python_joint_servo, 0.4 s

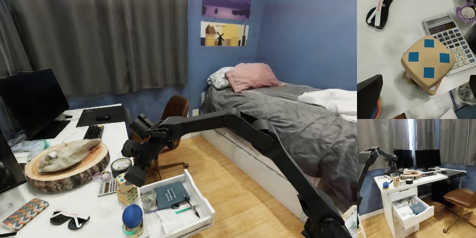R joints 44 132 113 -34 -10 -14, 431 -406 129, 54 -30 -78, -49 -87 0, 82. Camera 474 79 537, -40 -83 -39, -90 44 -2
arm.servo_j([0.762, 2.308, 1.976, -0.590, -0.183, -0.240])
arm.gripper.move(0.082)

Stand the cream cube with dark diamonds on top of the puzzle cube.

arm.servo_j([0.778, 1.947, 1.329, -0.062, -0.095, -0.077])
